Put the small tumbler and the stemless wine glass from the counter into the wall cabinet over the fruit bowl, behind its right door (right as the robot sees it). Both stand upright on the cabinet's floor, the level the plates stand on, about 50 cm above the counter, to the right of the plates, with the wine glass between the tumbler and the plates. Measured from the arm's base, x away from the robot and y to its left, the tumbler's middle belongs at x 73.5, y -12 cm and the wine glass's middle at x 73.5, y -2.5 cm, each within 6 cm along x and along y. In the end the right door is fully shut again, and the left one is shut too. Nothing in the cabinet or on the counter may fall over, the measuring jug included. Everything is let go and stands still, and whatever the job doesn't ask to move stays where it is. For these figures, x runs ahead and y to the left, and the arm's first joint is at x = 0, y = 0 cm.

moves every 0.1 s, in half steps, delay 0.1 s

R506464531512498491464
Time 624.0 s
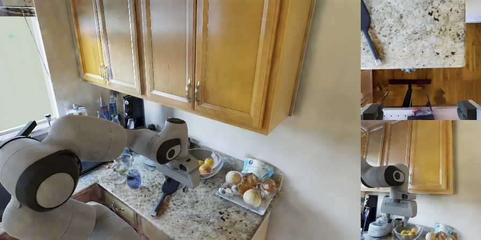C524 R495662441500600500577499436078e422577351

R512428561522498484464
R515396587533496475479
R513380600538498473500
R509376603540498473509
R507378602540500473500
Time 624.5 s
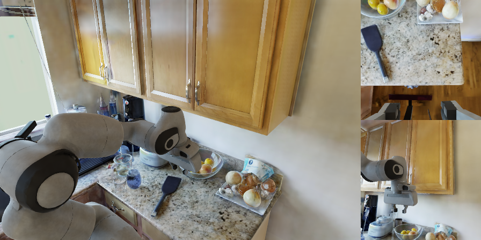C524 R499647454513598515578499438043e422577351

R509382601538500473500
R511384603538500473500
R512384605539498475500
R514386606539498475500
R517388609539498475500
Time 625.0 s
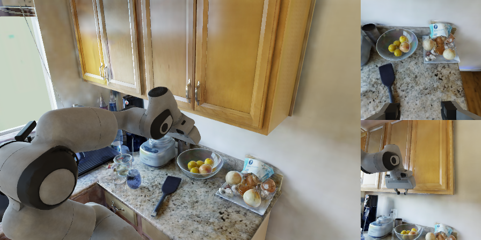C524 R501621473532585542580500440043e422577352

R520390613537498476500
R523390614537498476500
R526388613536500474500
R529388614536500474500
R531388614536500474500
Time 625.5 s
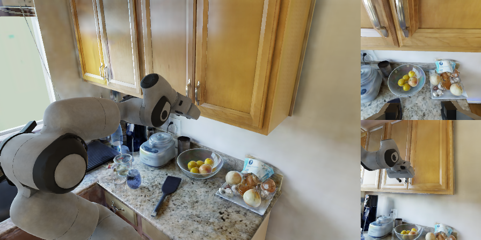C524 R503601490543566561582501442043e424574358

R531386614536500474500
R531386616536500474500
R525422586526500483500
R520458557514500492500
R517486531508502498500
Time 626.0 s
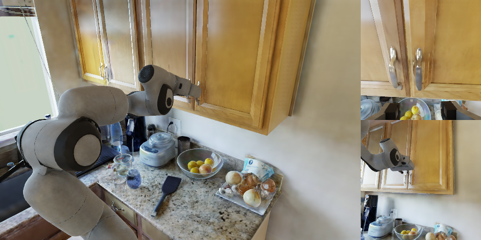C524 R506581507551544574583499444043e428572370

R510496516
R507498511
R504500507
R504500507
R503502505
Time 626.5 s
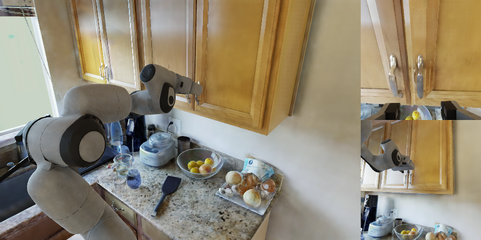C524 R507580510552542574582500443043e430571373

R503502503
hold
hold
hold
hold
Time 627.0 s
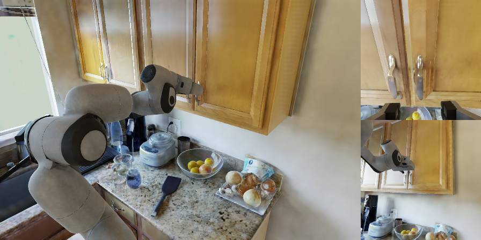C524 R508580510552542575582501443043e430571374

R513512517
R526524536
R539534552
R543536559
R536526548
R530518544
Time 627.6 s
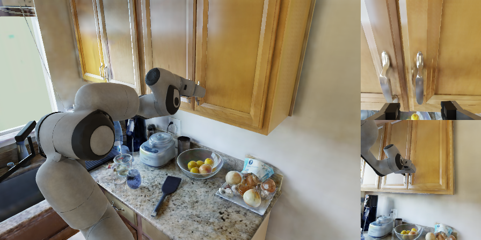C524 R512585516552542574582500442043e434570380

R524512537
R520510534
R513508525
R512508522
R512506520
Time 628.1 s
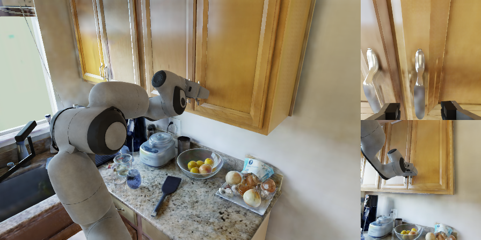C524 R517588522552542574582500443043e440570386

R511506518
R511506518500498500489
R511506518500498500489
R509508518
R506506515
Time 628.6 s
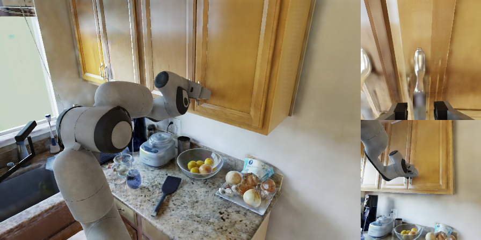C524 R519589525552542574582500443031e442571388

R505504511
R502500506
hold
hold
hold
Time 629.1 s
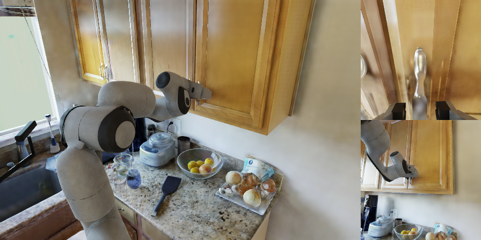C524 R519589526552542575582501443031e444571389

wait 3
R500502500498500499494
R500502500498500499494
R500502500498500501490
R502500499500500500495
R502500499500500500495
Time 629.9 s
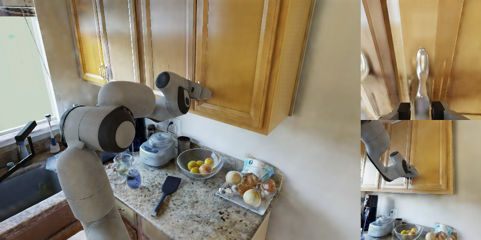C524 R519590526551542575582500443018e444571389

hold
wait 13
R494500493500498500495
R490500486500496500495
R480500470500492500493
R471500454500490500495
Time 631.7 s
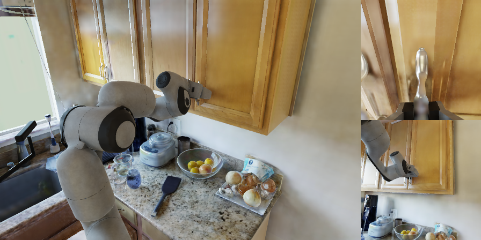C524 R519589526550542575583500444013e444571388

R457500427499486498495
R447500404499484498504
R444500391499482498500
R444500378499482498500
R447500371500480500500
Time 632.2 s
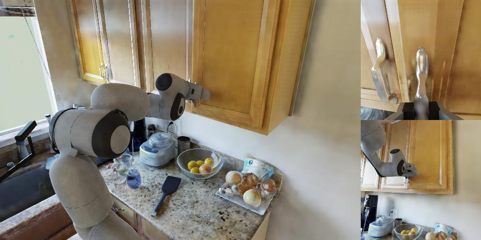C524 R514589518543543580588500453013e442570380

R451500372502480499500
R458500368502480501500
R463500365501478502500
R468500368501478504500
R476500366501478504500
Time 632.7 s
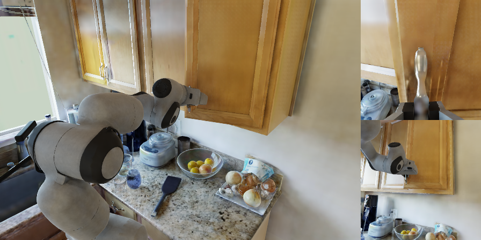C524 R507589500532543585594498466014e441573358

R482500364501478504500
R487500367503478503500
R494500365503478503500
R501500365505476503500
R504500370505476503500
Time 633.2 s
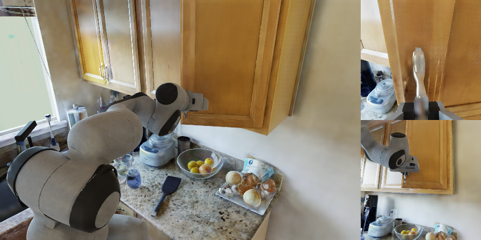C524 R505589483522544587597498477013e443580339

R513498372505476503500
R518498375507478502500
R521498380507478502500
R528498383506480500500
R535498385506478500500
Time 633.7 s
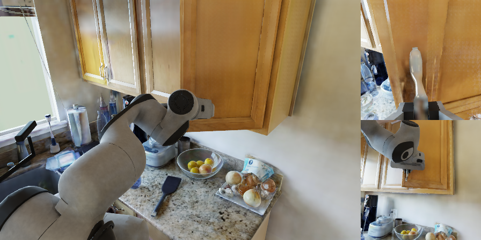C524 R507589462507545589600500492013e445594320

R537498391506480500500
R544500393504480501500
R549500398504478499500
R549500404502480499500
R555500406502478499500
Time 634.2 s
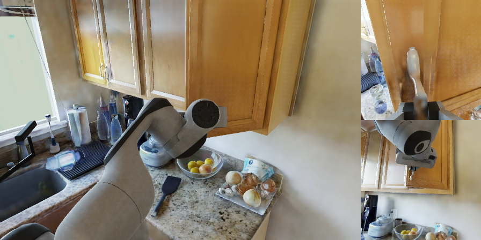C524 R512589446496543590600500504013e446604311

R559500412502478499500
R560500415502478499500
R564500423502478499500
R566500428502476499500
R561500436502478499500
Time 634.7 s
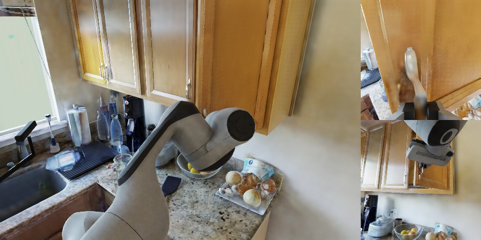C524 R522589430485543589599500516012e449611307

R548500456501482502500
R543502466501484502500
R536502474500486500500
R535502476500486500500
R534502478500488500500
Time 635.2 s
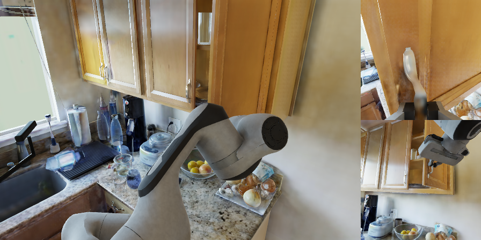C524 R531589421477543587597500526012e456613306

R530502481500488500500
R525502485500490500500
R522502488500492500500
R520502490500492500500
R520502490500492500500
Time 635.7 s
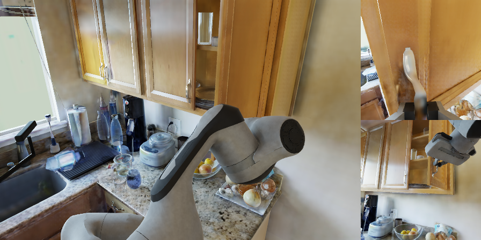C524 R535589417473542587595500530012e460614307

R518502491500492500500
R515502494500494500520
R512502497498494501520
R506504500498496501514
R502510501
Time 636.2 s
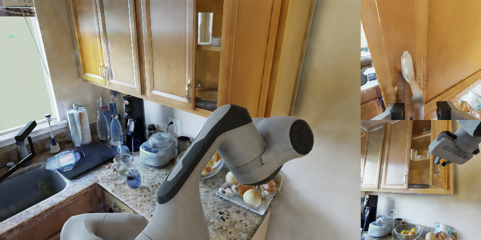C524 R538588416472541587595499531033e462614307

R501514502497496503500
R499516502497496503500
R501514502
R500508500
hold
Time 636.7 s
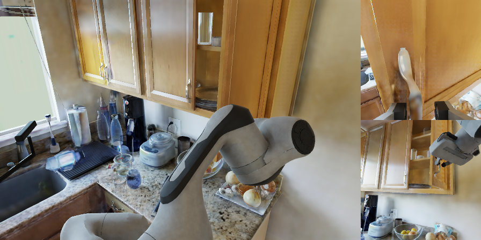C524 R538589416471542586595500532029e463614307

hold
R497498497
hold
hold
hold
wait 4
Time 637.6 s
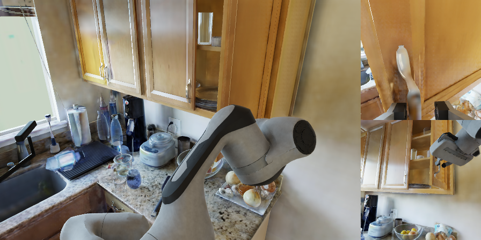C524 R538589416470542586594500533029e463614307

hold
hold
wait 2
R497500503
hold
hold
